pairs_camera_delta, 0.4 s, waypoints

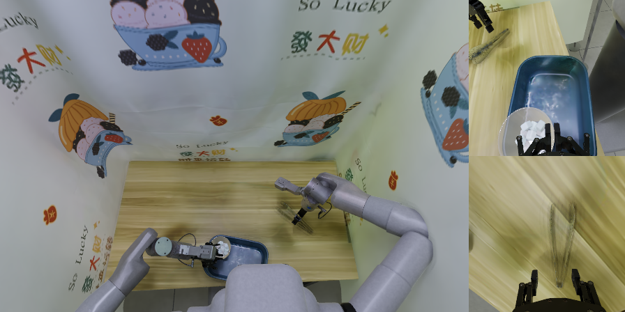R 266 250 1202, -7 51 86, 65 -62 43, 51. L -57 383 1106, 77 32 55, -10 91 -40, 5. Camera 1272, -2 -47 -88

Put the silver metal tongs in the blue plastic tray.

R: position x=+9 y=-4 z=+1 rotation rx=+0.2 ry=+1.2 rz=+0.4 grip=+1 | L: position x=+2 y=+12 z=+22 rotation rx=-0.1 ry=+0.4 rz=-0.5 grip=-5
